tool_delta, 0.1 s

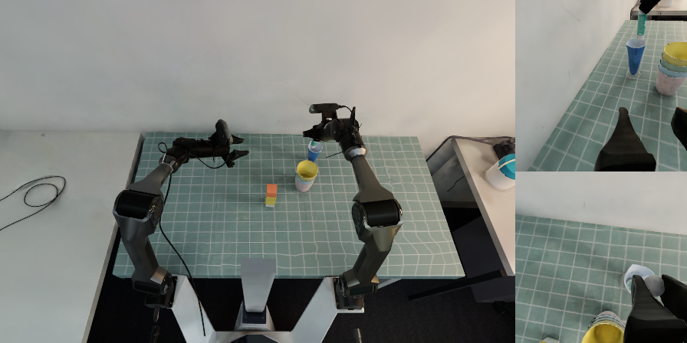R 212 802 625, -12 83 54, 99 4 15, 18. L -51 822 580, 83 44 34, 34 10 -94, 45. Camera 1022, 0 86 51, 100 0 0

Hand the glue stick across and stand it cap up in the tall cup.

R499508496496503498487 L493502497499499500501
